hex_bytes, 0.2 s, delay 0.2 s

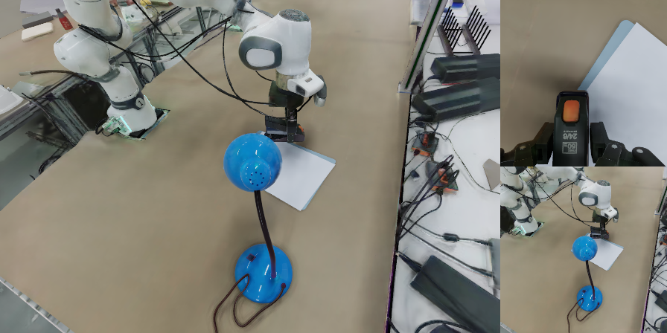R 66 585 636, -3 100 -2, -5 -2 -100, 38. Camera 648, -9 75 65, 99 12 0

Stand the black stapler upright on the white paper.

7ED93482C8057FC9A9FFE
